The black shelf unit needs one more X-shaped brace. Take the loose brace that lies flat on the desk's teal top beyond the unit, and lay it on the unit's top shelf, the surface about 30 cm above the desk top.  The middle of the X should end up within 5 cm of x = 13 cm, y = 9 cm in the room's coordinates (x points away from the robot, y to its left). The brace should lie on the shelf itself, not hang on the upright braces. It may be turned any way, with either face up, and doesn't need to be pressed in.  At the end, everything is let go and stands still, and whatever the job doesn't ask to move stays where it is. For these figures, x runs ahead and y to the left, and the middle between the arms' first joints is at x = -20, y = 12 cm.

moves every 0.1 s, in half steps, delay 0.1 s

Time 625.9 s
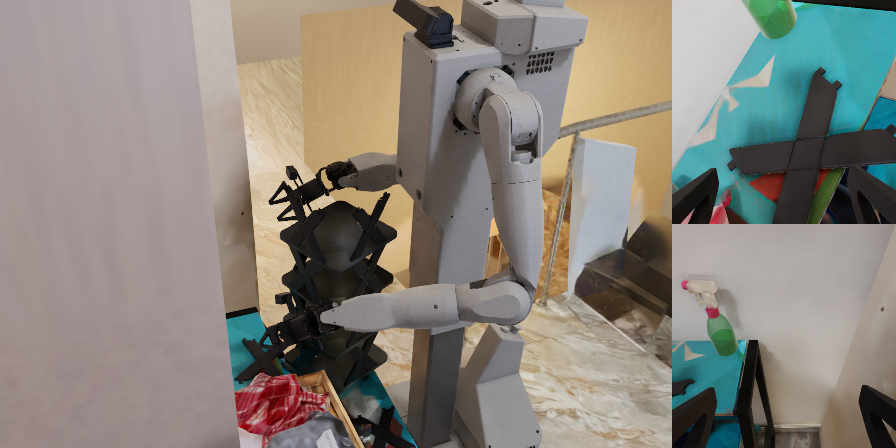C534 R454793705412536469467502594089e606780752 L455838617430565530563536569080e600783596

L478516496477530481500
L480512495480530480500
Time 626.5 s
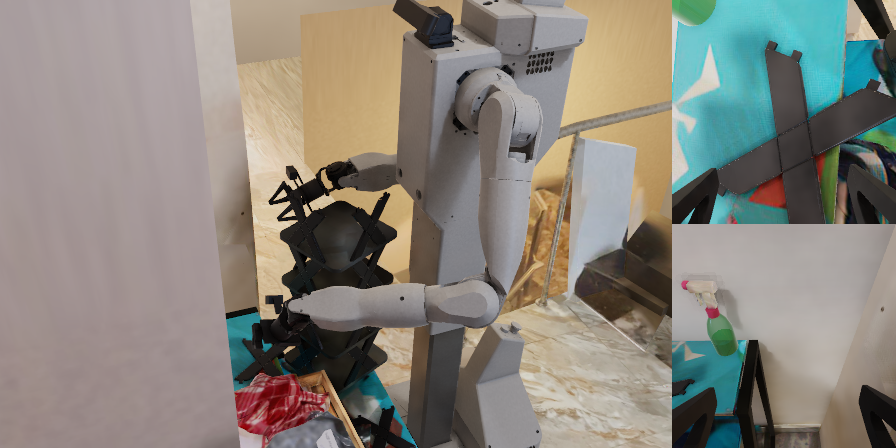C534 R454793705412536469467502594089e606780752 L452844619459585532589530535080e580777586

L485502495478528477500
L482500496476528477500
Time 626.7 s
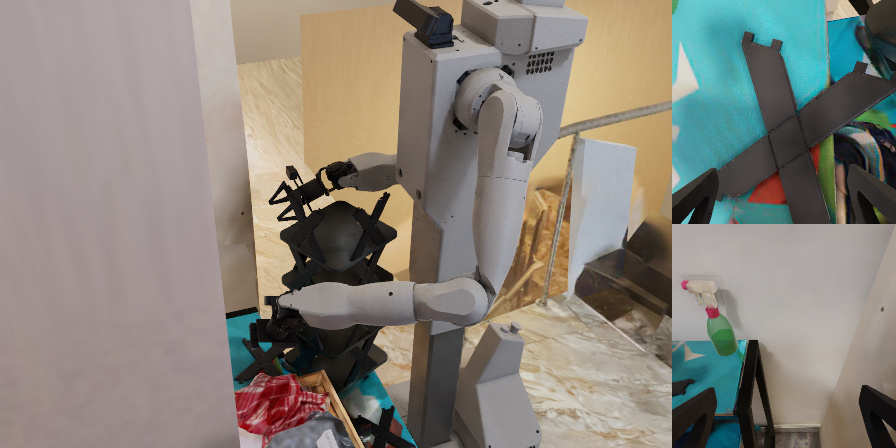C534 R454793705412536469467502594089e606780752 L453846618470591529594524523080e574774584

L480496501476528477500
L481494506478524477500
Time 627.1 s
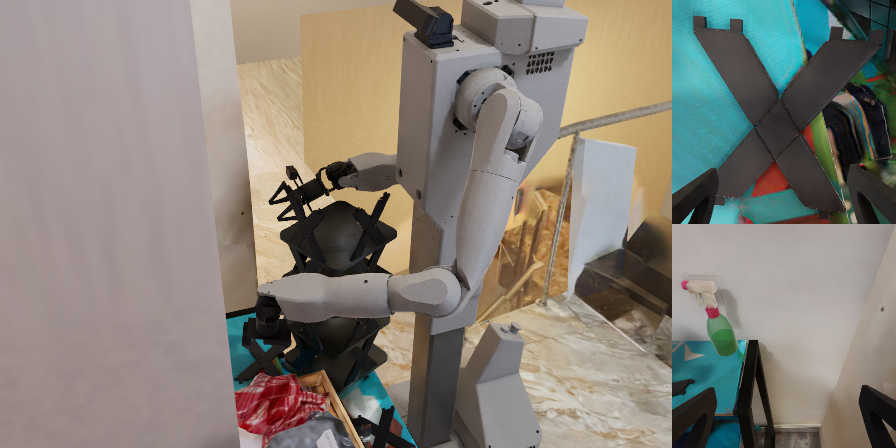C534 R454793705412536469467502594089e606780752 L452847617493598517600507501080e559769584

L487494506491506490500
L494496504495502496500
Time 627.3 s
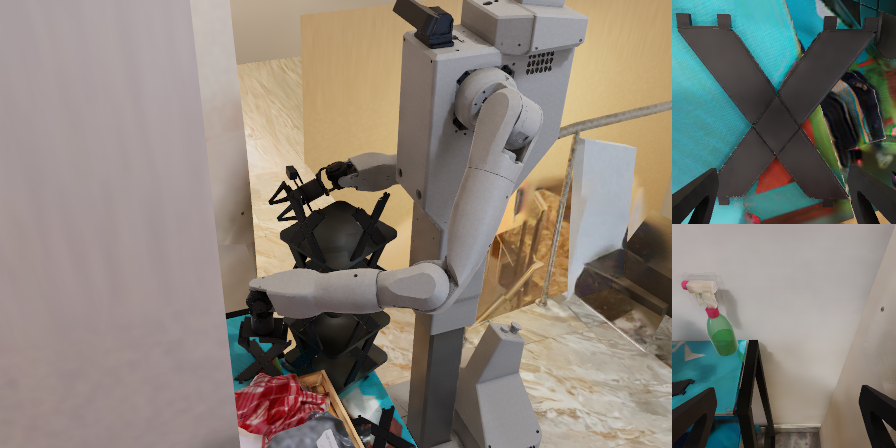C534 R454793705412536469467502594089e606780752 L451846617498599512600502496080e554767585

L498500506
L502504505
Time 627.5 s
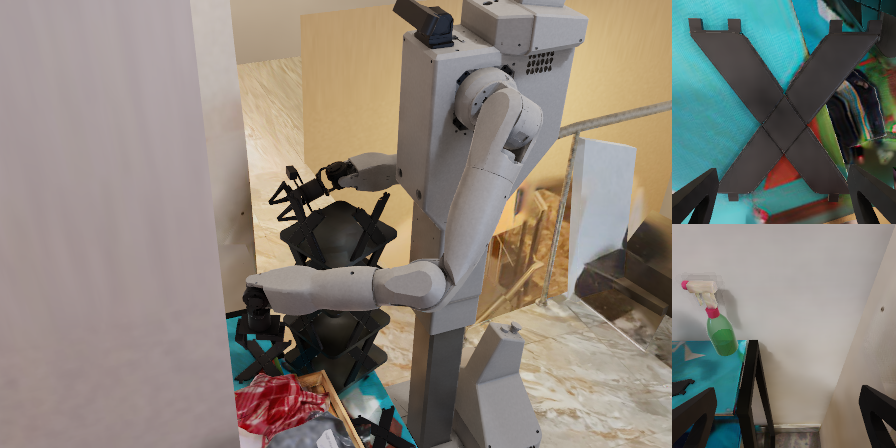C534 R454793705412536469467502594089e606780752 L450845617499599511600501496080e553766586

L502504505
L501502503
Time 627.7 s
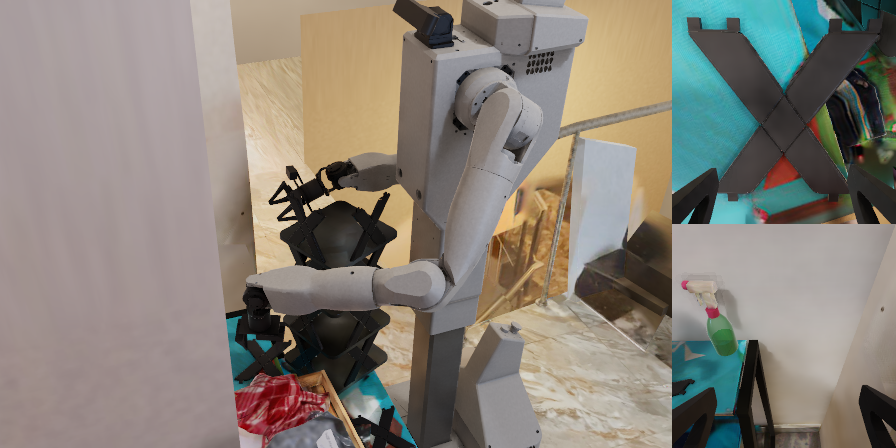C534 R454793705412536469467502594089e606780752 L450845617499599511600501496080e553766586

L503502503
L503502503
L502502505
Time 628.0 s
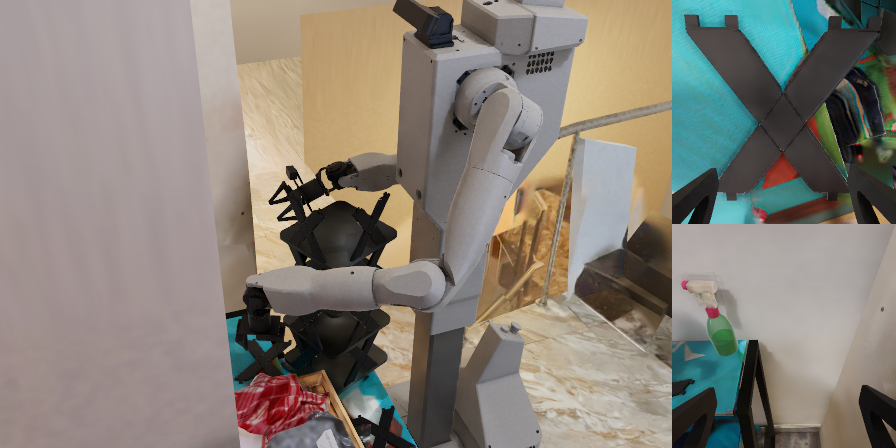C534 R454793705412536469467502594089e606780752 L450846617499599511600501496080e553767586

L501502503
hold
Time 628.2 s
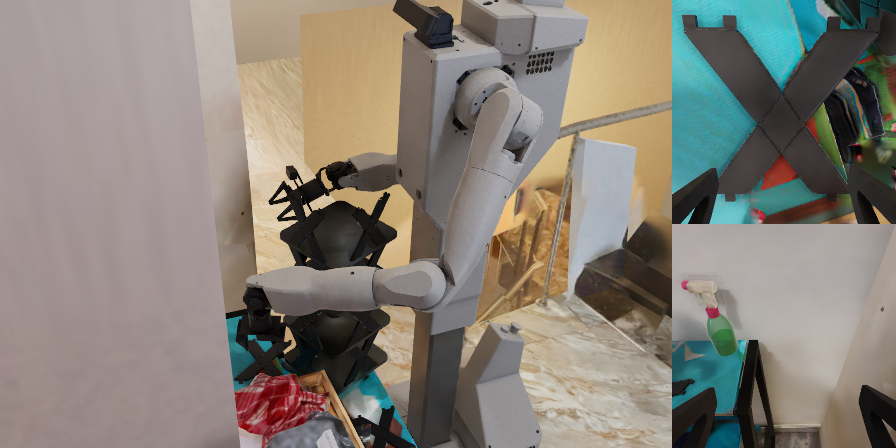C534 R454793705412536469467502594089e606780752 L450846617500599510600501496080e553767586

L499528515
L498554525
L501564526
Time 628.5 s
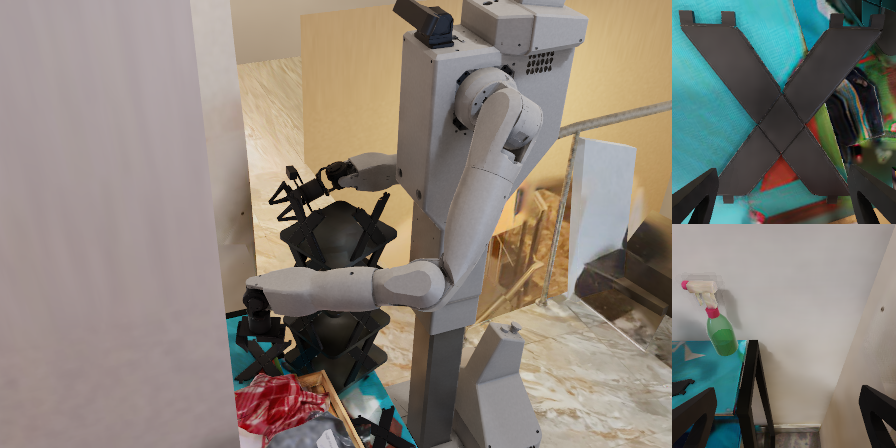C534 R454793705412536469467502594089e606780752 L450848617500600510600501497080e552767588

L506558525503504499500
L502540511
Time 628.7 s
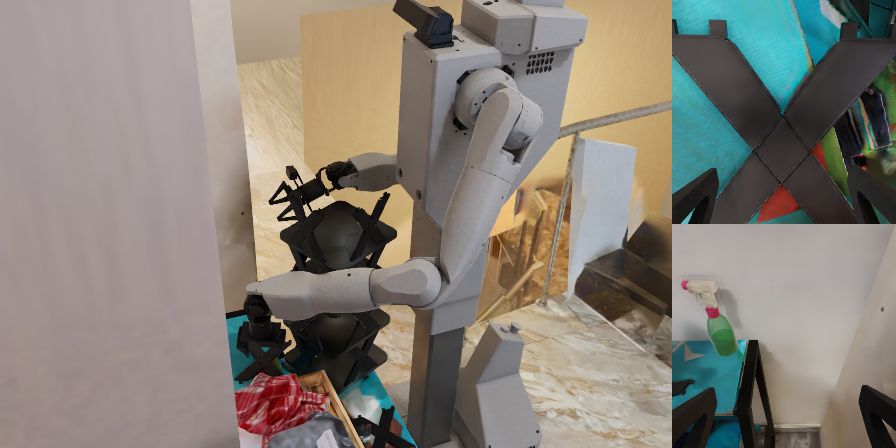C534 R454793705412536469467502594089e606780752 L450855620500599510600500496080e551768591

L499526502
L497516501
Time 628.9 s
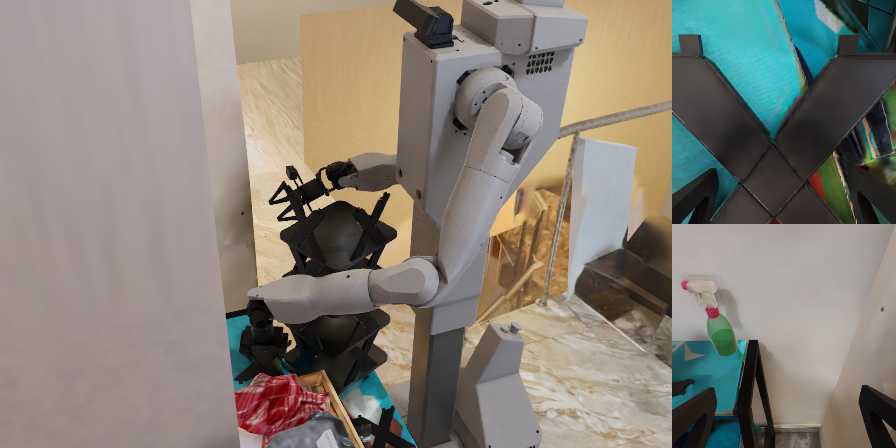C534 R454793705412536469467502594089e606780752 L451859621501599511600499495080e551769593

L496512501
L494510500
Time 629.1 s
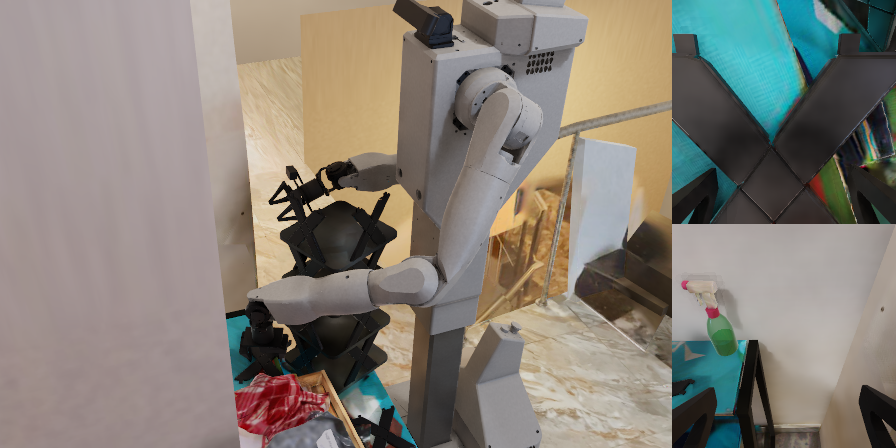C534 R454793705412536469467502594089e606780752 L451860621502599511600499494079e551769594

L494508498
L494508498499500504460
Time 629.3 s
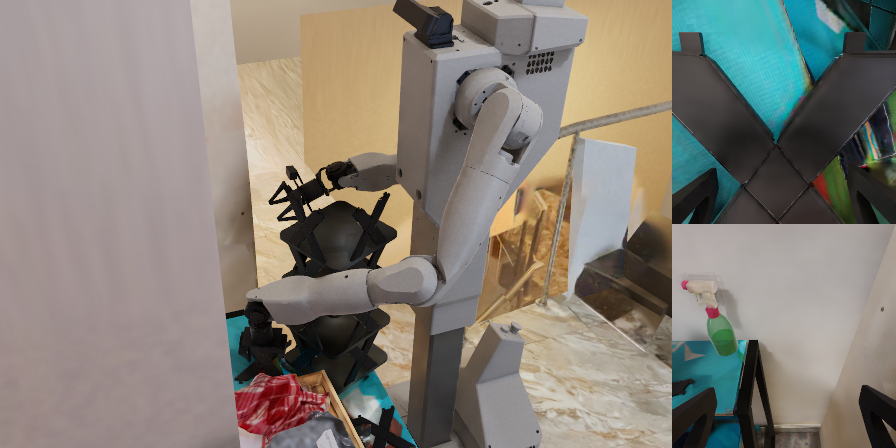C534 R454793705412536469467502594089e606780752 L451860621502599511600499494079e550769594

L494508498499500504460
L503506499498500499460
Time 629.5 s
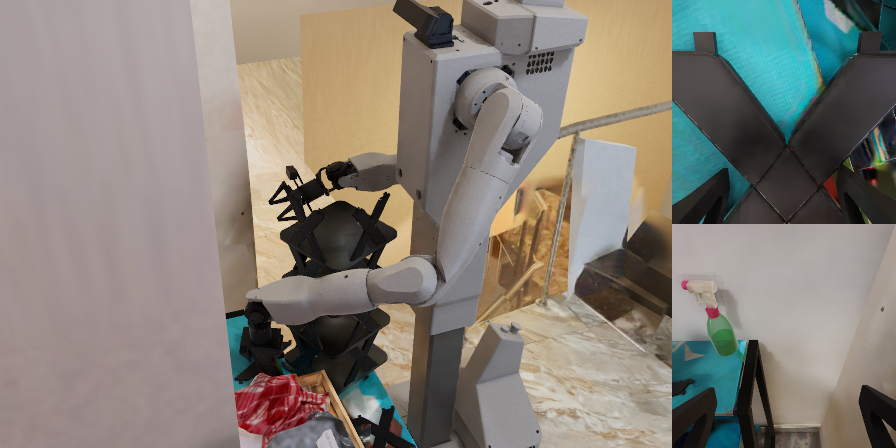C534 R454793705412536469467502594089e606780752 L449860621499599511600501495058e550769594

L504508499501500498460
L504508499500500500460
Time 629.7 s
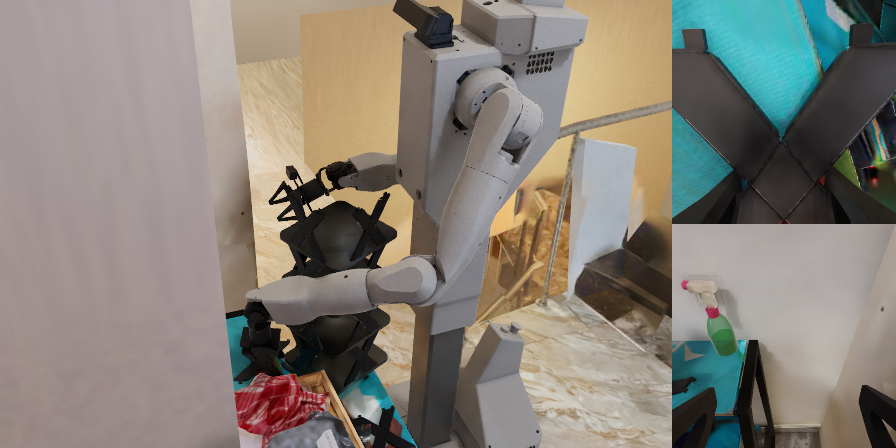C534 R454793705412536469467502594089e606780752 L449860620499599511600501495051e550769594

L504506499500500500460
L502490505
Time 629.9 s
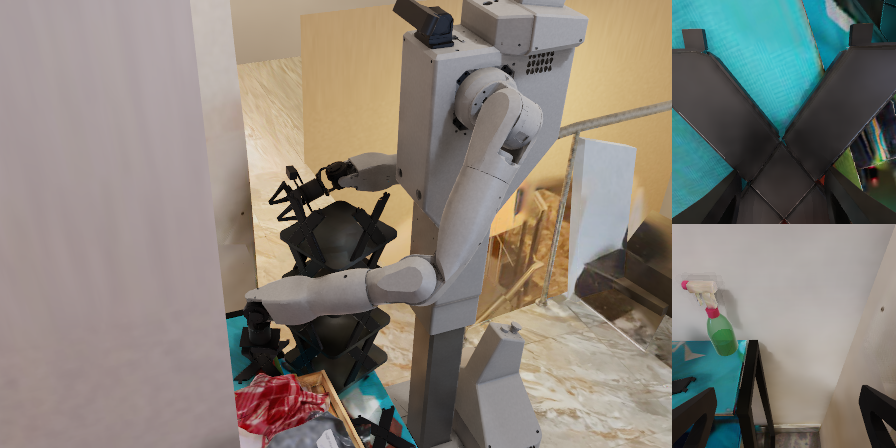C534 R454793705412536469467502594089e606780752 L449860620499599511600501495050e550769595

L499472510
L491446514499502497490
L479426516
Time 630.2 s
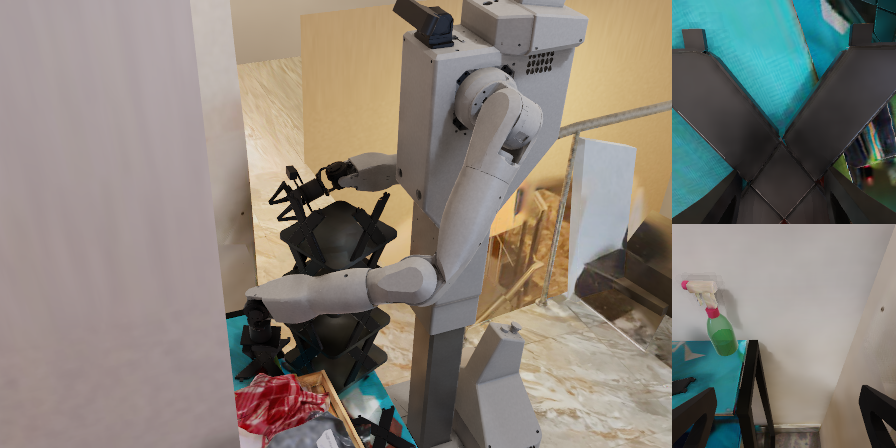C534 R454793705412536469467502594089e606780752 L450858622501599511600499495050e550769594

L474428512500504500490
L476438508
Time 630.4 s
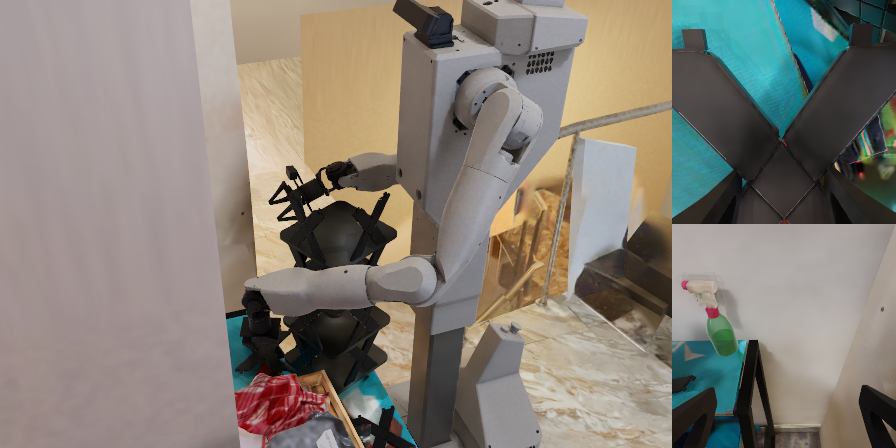C534 R454793705412536469467502594089e606780752 L449852624503599511600498493050e549768593

L485464499
L496488494
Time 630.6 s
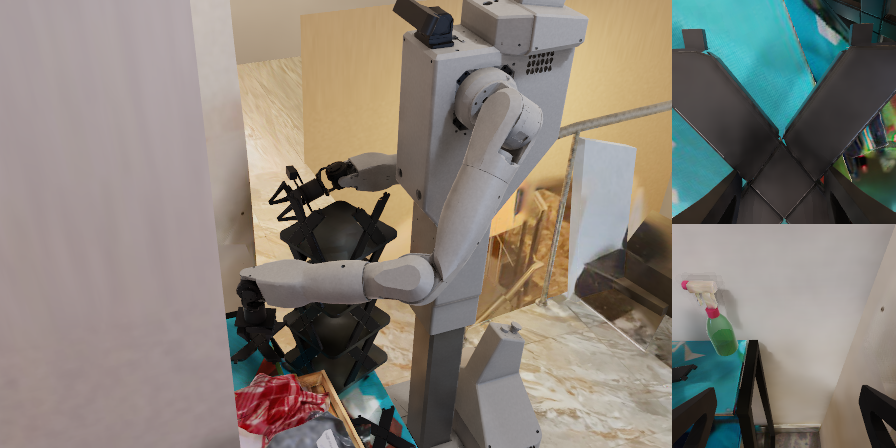C534 R454793705412536469467502594089e606780752 L446845625502599511600499492050e547767592

L501500496
L504504495
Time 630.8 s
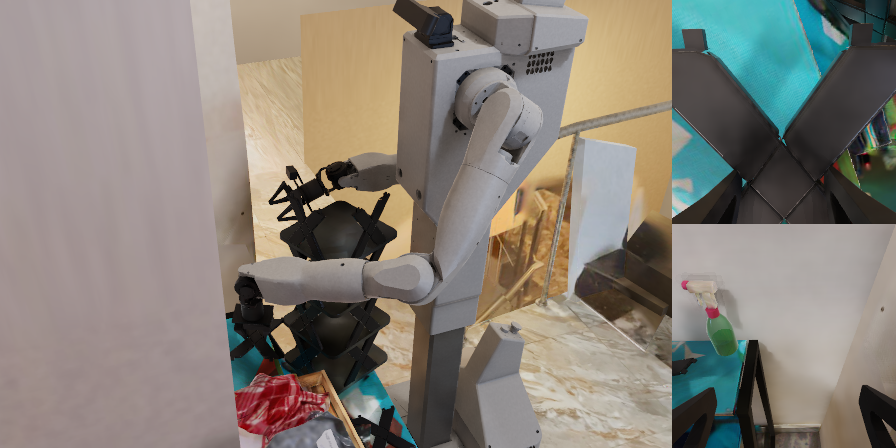C534 R454793705412536469467502594089e606780752 L445843625501599511600500492050e547766592

L503502497
hold
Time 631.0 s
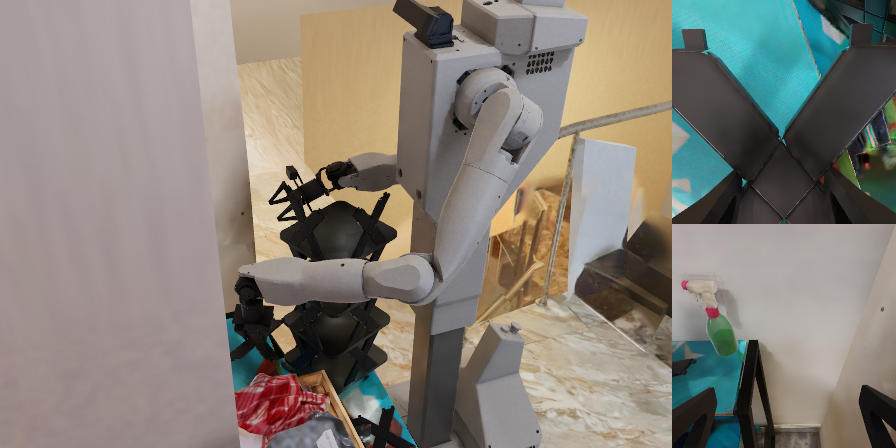C534 R454793705412536469467502594089e606780752 L445844625501599511600500492050e547766592

hold
hold
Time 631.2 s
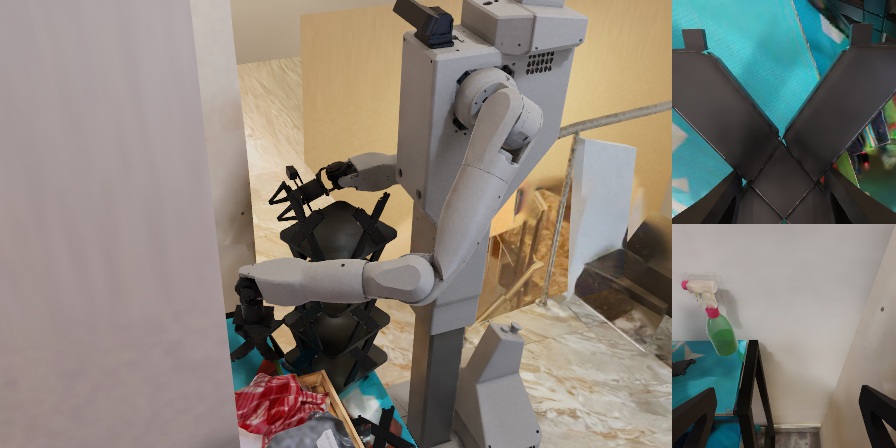C534 R454793705412536469467502594089e606780752 L446844625501599511600500492050e547766592

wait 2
L494468506499504497490
L490436511499508497490
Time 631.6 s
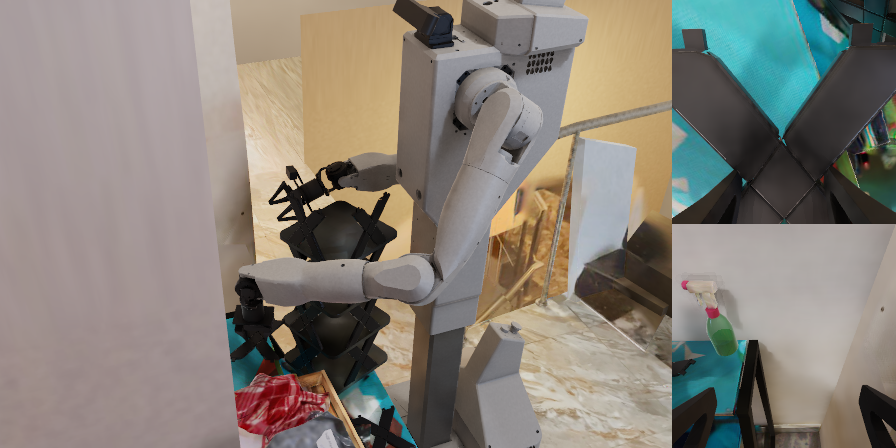C534 R454793705412536469467502594089e606780752 L446844625503599511600498492050e547766591

L478396515499510497490
L464364517500512500490
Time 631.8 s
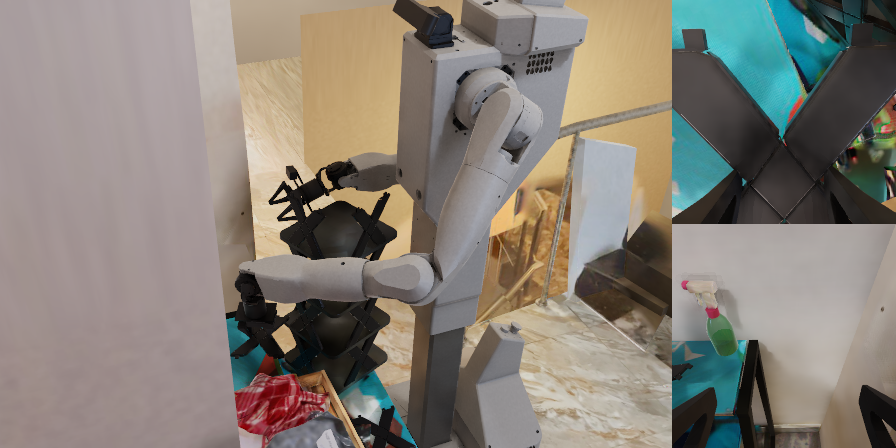C534 R454793705412536469467502594089e606780752 L448839626507599510599494489050e546765590

L459352513501514503490
L467354509501514503490
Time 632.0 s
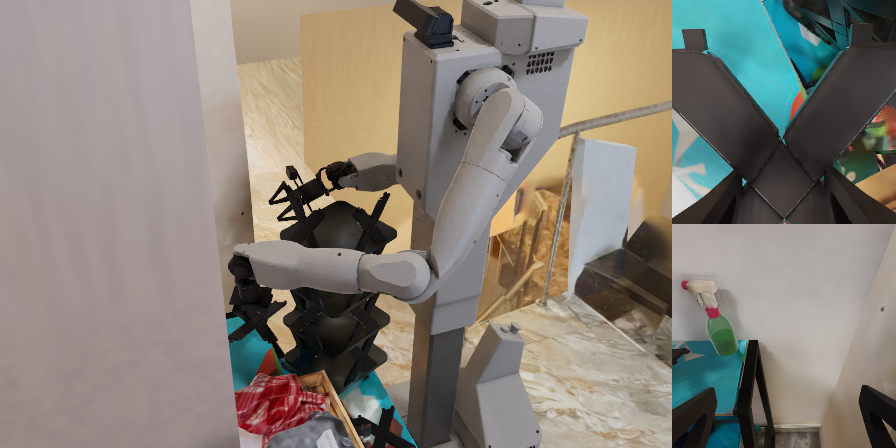C534 R454793705412536469467502594089e606780752 L445826628509599509599493485050e543762589

L476362506504512501490e459434454
L482366504504512501490e459426447
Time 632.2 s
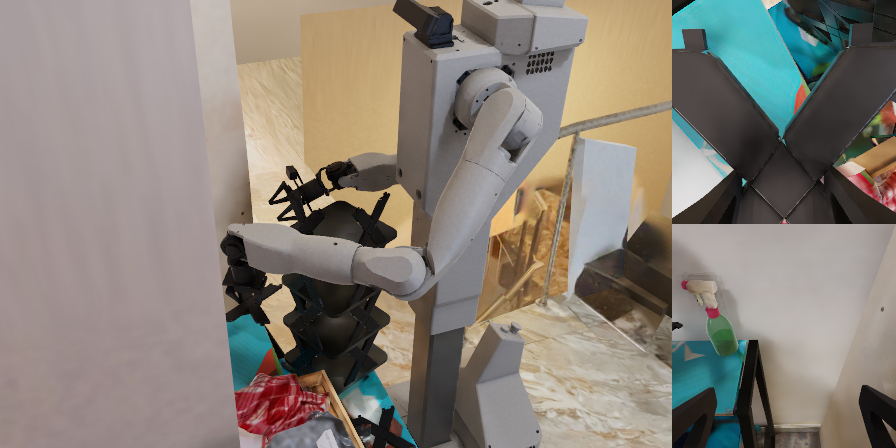C534 R454793705412536469467502594089e606780752 L443812630509599510598493480050e539757586

L481358489503512503490
L476352483506512506490
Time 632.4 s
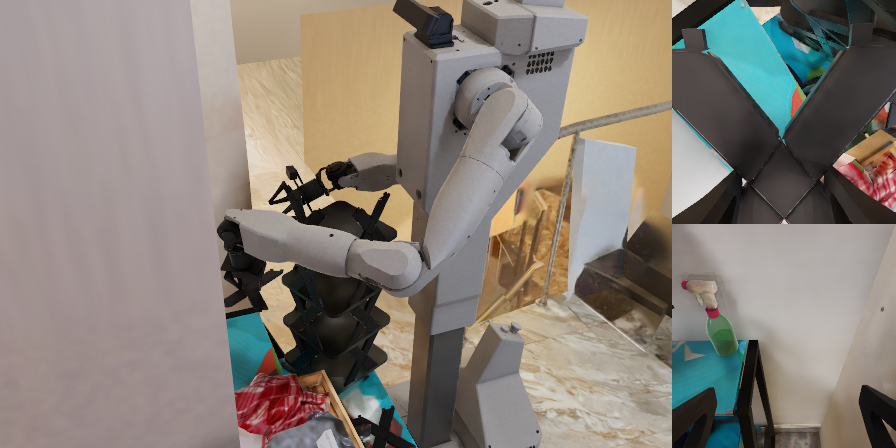C534 R454793705412536469467502594089e606780752 L443801631511599512597492475050e536751581

L479366486509510510490e477430451
L493384491508510507490e483426447
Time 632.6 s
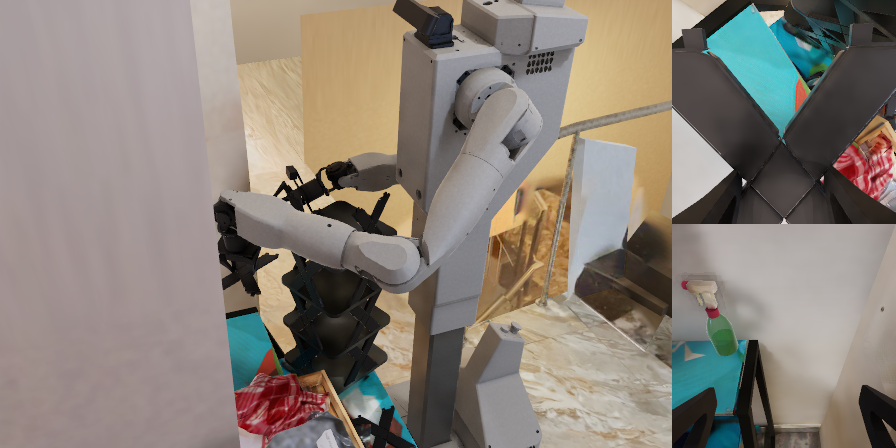C534 R454793705412536469467502594089e606780752 L440786629509598515596495472050e534745577

L500380483508510507490
L497362480511510510490
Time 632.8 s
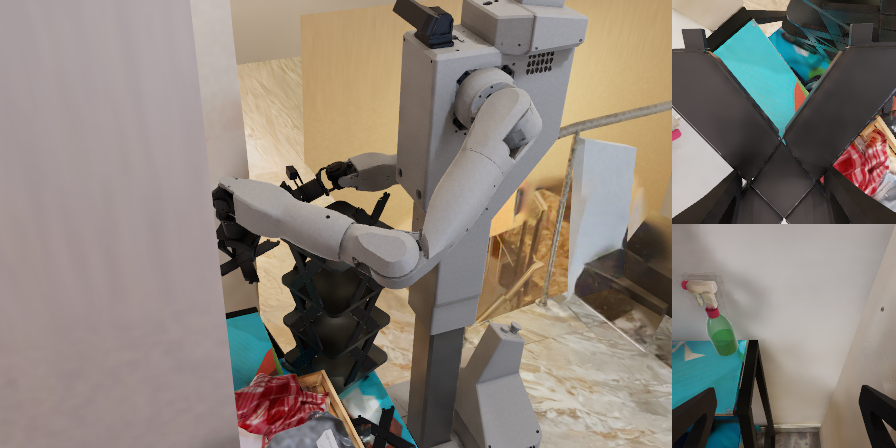C534 R454793705412536469467502594089e606780752 L441776629509598517595497468050e532739573

L510362491513512511490e500430447
L520366499512514513490e504422442
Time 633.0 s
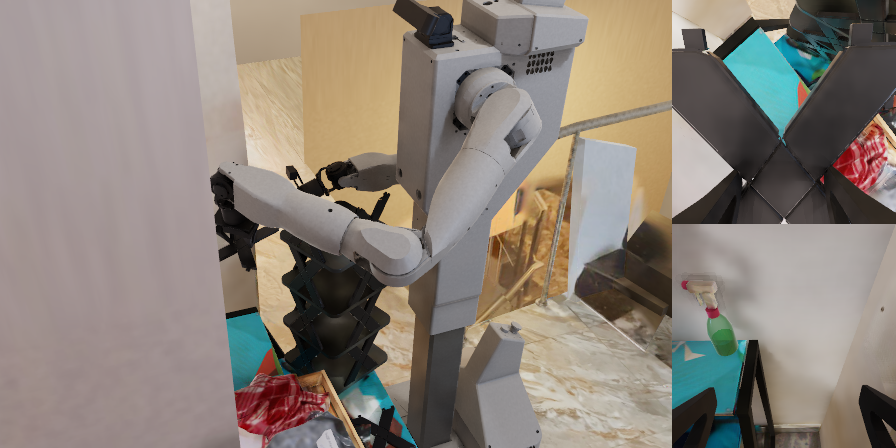C534 R454793705412536469467502594089e606780752 L442763628507597522594501465050e532734569

L538372512508516513490
L551378525504516512490
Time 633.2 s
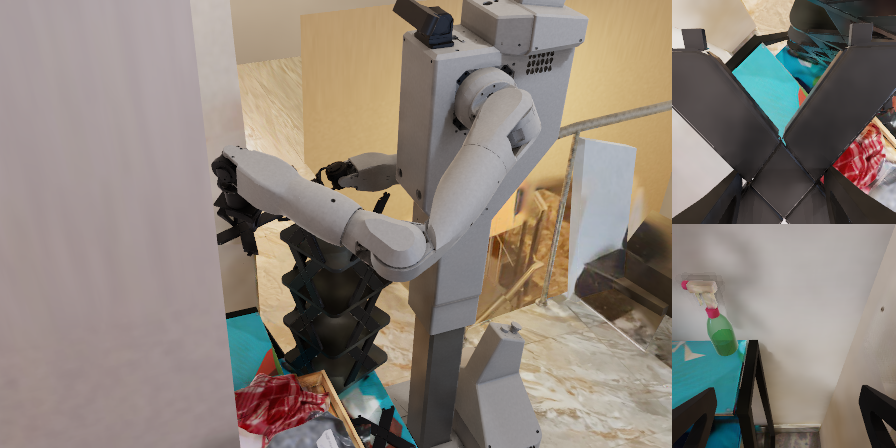C534 R454793705412536469467502594089e606780752 L445751629505597526591506460050e533727564

L574416554498518506490e503442467
L588442576492520504490e495436473
